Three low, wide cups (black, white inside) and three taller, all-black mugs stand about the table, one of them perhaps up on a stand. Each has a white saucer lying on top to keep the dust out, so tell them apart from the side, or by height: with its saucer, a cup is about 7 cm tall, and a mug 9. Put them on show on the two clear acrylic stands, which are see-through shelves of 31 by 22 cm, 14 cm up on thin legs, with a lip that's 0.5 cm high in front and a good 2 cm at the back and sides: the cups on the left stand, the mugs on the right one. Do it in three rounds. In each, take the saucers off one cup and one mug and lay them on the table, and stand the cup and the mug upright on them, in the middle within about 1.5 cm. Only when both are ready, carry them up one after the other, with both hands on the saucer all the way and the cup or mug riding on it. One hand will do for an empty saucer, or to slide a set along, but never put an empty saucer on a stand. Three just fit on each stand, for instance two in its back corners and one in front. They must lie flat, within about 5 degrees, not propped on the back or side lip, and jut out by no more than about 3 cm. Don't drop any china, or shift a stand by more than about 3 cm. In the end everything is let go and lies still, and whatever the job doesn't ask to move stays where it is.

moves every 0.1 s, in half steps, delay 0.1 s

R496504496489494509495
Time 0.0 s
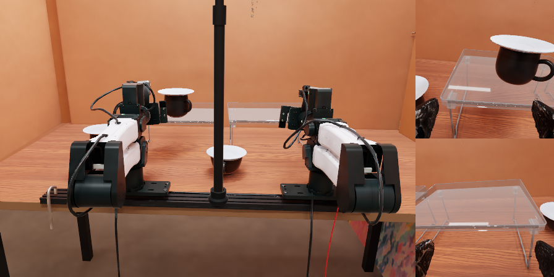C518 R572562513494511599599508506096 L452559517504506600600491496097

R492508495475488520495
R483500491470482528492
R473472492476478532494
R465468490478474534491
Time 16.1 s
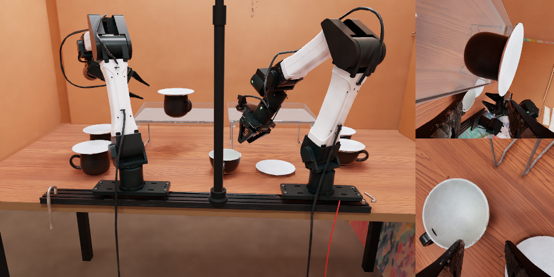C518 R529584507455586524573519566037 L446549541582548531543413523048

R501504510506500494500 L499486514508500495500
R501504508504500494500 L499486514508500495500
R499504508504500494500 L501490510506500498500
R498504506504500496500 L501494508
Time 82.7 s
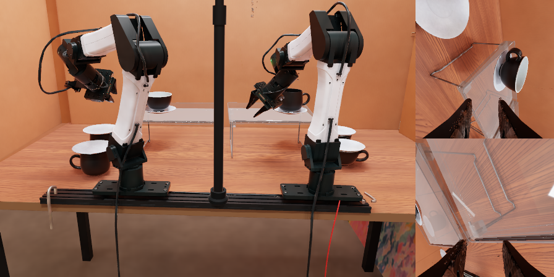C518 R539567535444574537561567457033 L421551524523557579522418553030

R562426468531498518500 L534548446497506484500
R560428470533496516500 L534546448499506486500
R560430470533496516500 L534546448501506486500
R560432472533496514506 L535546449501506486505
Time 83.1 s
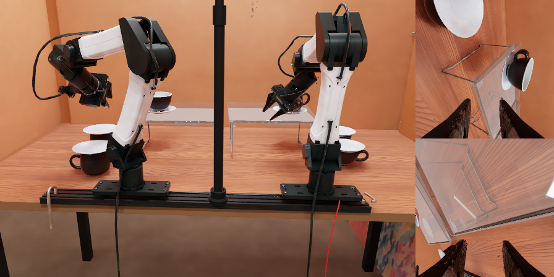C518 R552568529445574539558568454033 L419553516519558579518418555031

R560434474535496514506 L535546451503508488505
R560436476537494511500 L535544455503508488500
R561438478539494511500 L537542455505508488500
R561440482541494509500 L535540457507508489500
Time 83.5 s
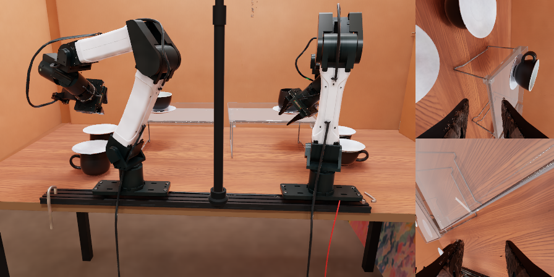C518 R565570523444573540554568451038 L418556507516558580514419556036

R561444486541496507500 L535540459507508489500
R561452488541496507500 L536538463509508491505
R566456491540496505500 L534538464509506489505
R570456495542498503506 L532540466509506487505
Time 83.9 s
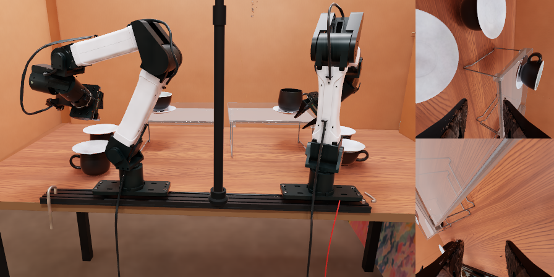C518 R577571516442570541551571451038 L416559499512558581512419557039

R574454501544498499506 L530540468511506487500
R581450506546500495500 L530540470511506489500
R587448512547502491500 L530536472513506491500
R591452514547504491500 L530536474513506491500
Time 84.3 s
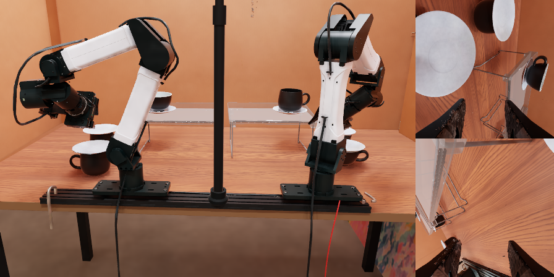C518 R587575510438567542546574450043 L415563492509558581509418557042

R595456513545504489500 L530536474513504491500
R597460513543506487500 L530536474513504491505
R601462513543508485500 L530534474513504491505
R603466511541510485500 L530536476513504491500
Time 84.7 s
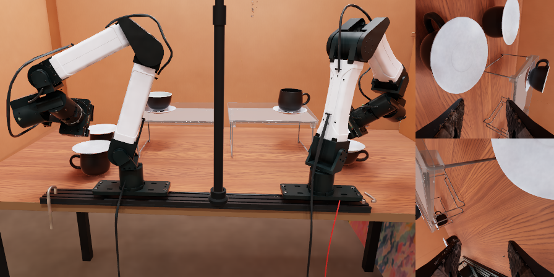C518 R599578507436562545542578453043 L413566484506556583507417556045

R607470509539510483500 L531536480513502491500
R609474509535510484500 L531534482513502489500
R609476507533512482500 L531532484515500489500
R611480506531512482500 L529532486515500489500
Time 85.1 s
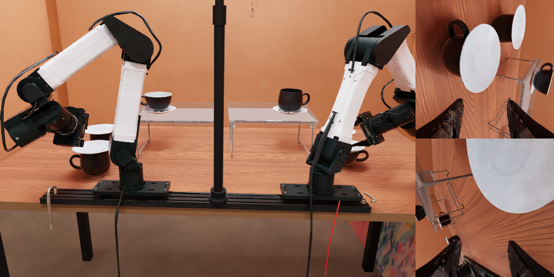C518 R611581504434557549538581456043 L411571477501555583505417555046

R611482504531514484500 L529532490517500489500
R587474510529514482500 L532522506517502489500
R581474512527514482500 L531522512517500489500
R581470514525514482500 L527522512517498489500
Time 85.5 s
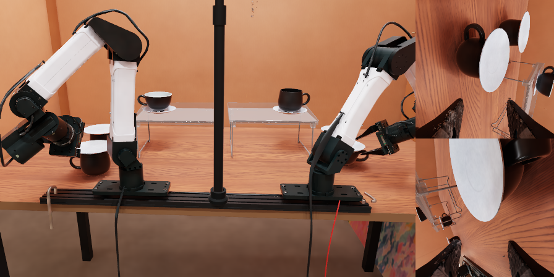C518 R620586502433553552535584459043 L409575471498554584503416554046

R587474514525516484500 L527524512517496487500
R573470513523516484500 L529518518517498487500
R565470516523516484500 L532516526517498487500
R560470520521516487500 L530516530519498487500
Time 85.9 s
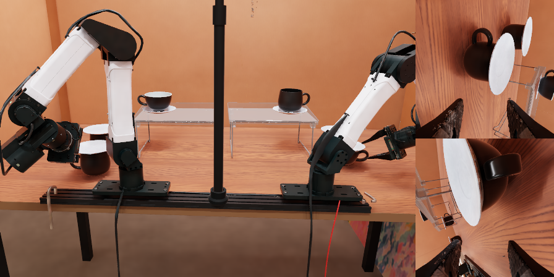C518 R626589502431550553532586461043 L408578469495553585502415553046

R560472520521518487500 L530514532519498487500
R560470520521518487500 L528512532521496487500
R560466520521520487500 L528508532521496487500
R560466522523520486500 L528508534521494487500
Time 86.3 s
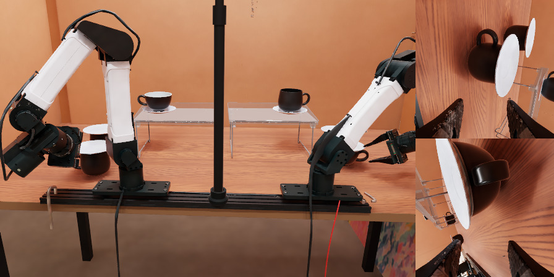C518 R628592502429547552530587461043 L408580468495553585502415553046

R560466522523520488500 L526506534521494487500
R558464524521520487500 L526504534521494487500
R556460522521520483500 L528500534521496485500
R554454522521520481500 L528498534521496485500
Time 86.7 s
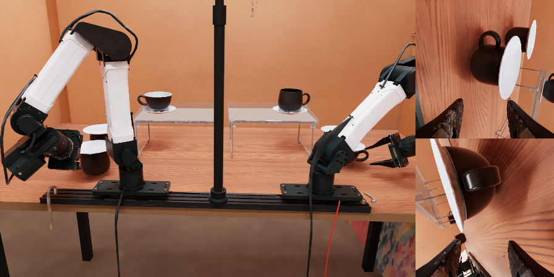C518 R629594502428544553526588462043 L408582468493552585502415553046

R554454520521520481500 L528498534521496487500
R552454521521520481500 L528498534521496487500
R552454521519520483500 L530496534519496487500
R543456519517518485500 L524496526515498489500
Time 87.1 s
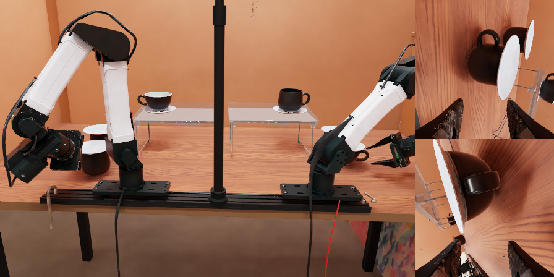C518 R631593502430545555527589463043 L409582470493550587499413550046

R531462518515514487500 L515494519510500493500
R519468515511510489500 L509496511506500496500
R513476509507506491500 L506498506
R506486504 L504500504
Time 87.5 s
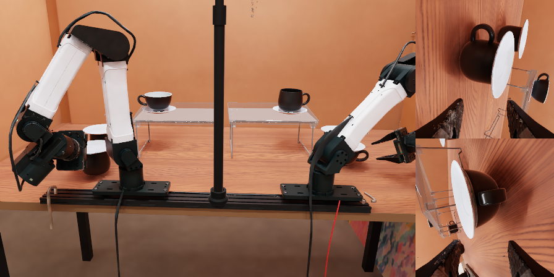C518 R635589505435544562529590467043 L411582472493545589495411545046

L504500502
hold
hold
hold
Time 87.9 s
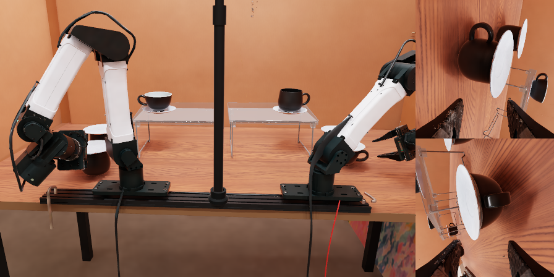C518 R636588505437544563530590467043 L411581472493545589494411545046

hold
R493510511 L502516526
R489518519 L501526546
R485516517 L499520542
R466514524497498508500 L491506537504492496500
R454514529497498510500 L486502535504490496500
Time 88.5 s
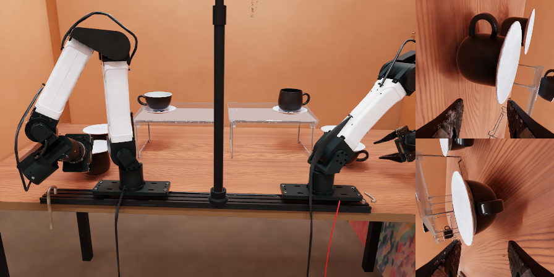C518 R638590506439547565534588468043 L413586479497546589498411546046

R456510525497498510500 L488498527504492496500
R459504523497500510500 L490492525504490494500
R463502521497500510500 L488494523502490496500
R461502521497500510500 L490492523502492496500
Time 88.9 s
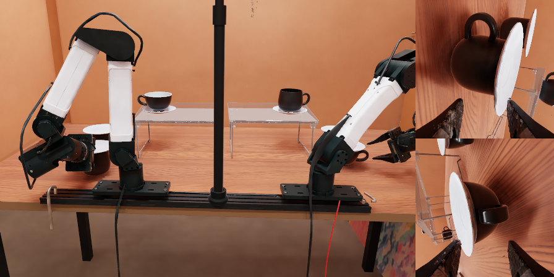C518 R634592510439547564534588468043 L412587483497546589498411546046

R463504519497500510500 L491492519504492494500
R465502516497500510500 L491492517504492494500
R467502514497500510500 L489492517504492496500
R465502516497498508500 L489490517502492498500
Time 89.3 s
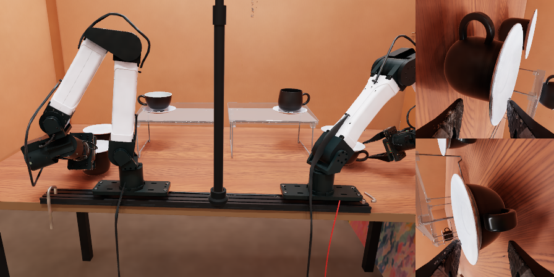C518 R632592513439546564533589468043 L412588487497546589496411546046

R465502514497498508500 L491490517502494498500
R469502510497498510500 L493490511502494498500
R474502506497498510500 L492492505504494496500
R476504504497498508500 L492494501504494498500
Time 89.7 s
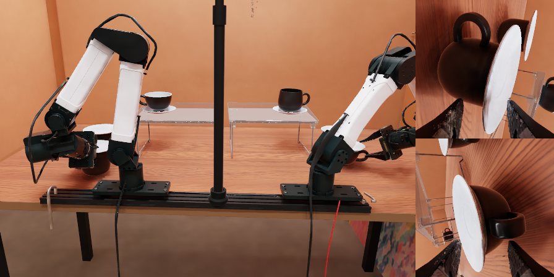C518 R630592514439547564533588468043 L412587489497546589495411546046

R478504502497498508500 L492494501
R476504502497498508500 L492494501
R478504502497498508500 L490494501
R480504501498498506500 L492494501
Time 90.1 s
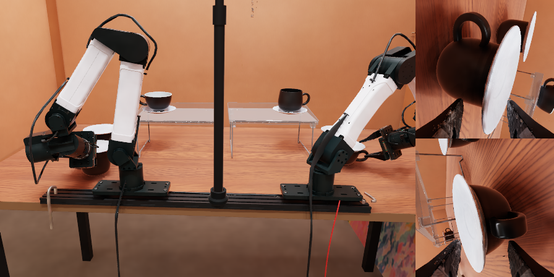C518 R629592514438546564532589467043 L412587489496546589494411545046

R488502501 L494496500
R494500500 L496496500
hold
hold
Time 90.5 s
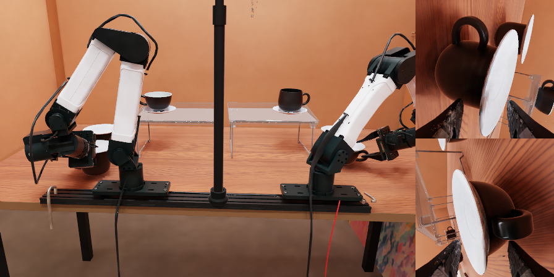C518 R627592515437545563531589467043 L411587489495545589493411545047

hold
hold
R498500500500500500460 L500500498498500502460
R498500500500500500460 L500500498498500502460
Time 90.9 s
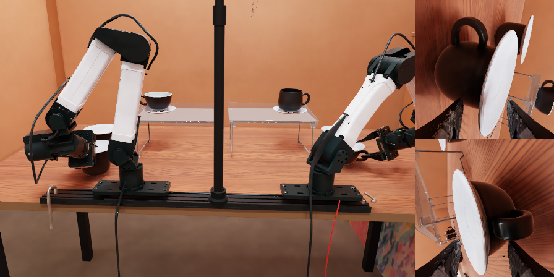C518 R627592515437545563531589467031 L411587489495545589493411545035

R500500500500500500482 L500500500498500502477
R502506496 L502502500498500500494
R502508494 L502504498498500498495
R502508494 L502506498498502498495
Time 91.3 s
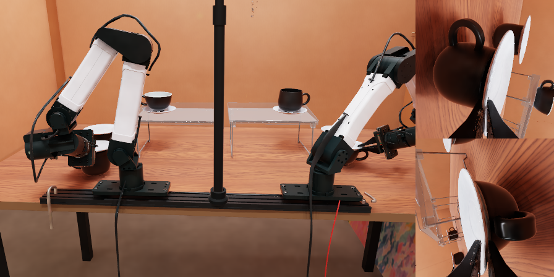C518 R627591515437544564530590468005 L411586489494544589495410544006

R502476494 L502474496
R504444494 L502444496
R501422482498500494497 L504424496493510509496
R506406476503504488497 L500412500493520521496
